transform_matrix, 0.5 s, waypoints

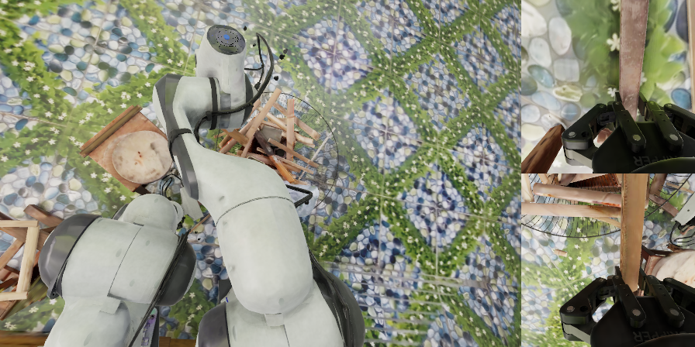R 633 -51 401, 1 6 -100, -80 60 3, 28. L 329 68 18, 1 1 -100, -92 -38 -1, 29. Camera 338 -24 1112, 14 -26 -95, -4 -97 26
right matrix: -0.598 -0.801 0.010 0.633 -0.799 0.598 0.059 -0.051 -0.053 0.028 -0.998 0.401; gripper: 0.028
left matrix: 0.381 -0.924 0.012 0.329 -0.924 -0.381 0.010 0.068 -0.005 -0.015 -1.000 0.018; gripper: 0.029

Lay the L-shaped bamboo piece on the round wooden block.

right matrix: -0.612 -0.791 0.000 0.631 -0.791 0.612 0.004 -0.060 -0.003 0.003 -1.000 0.404; gripper: 0.000
left matrix: 0.382 -0.924 0.001 0.316 -0.924 -0.382 -0.002 0.069 0.002 0.000 -1.000 0.016; gripper: 0.000
